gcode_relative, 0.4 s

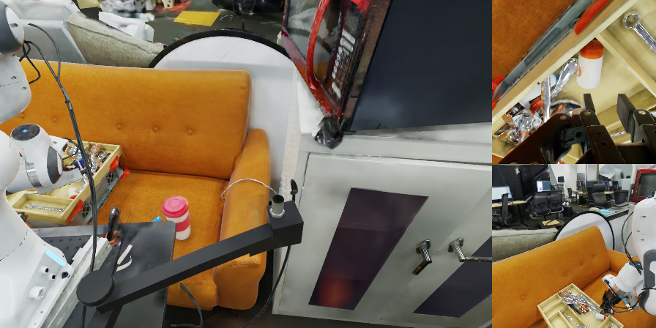R 462 179 264, 31 21 -93, -53 85 2, 29. Camera -339 -469 1073, 73 -4 -68, -6 -100 0

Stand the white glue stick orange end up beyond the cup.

G91 G1 X-0.2 Y-0.2 Z-0.2 A0.1 B0.1 C-0.1 S28.1
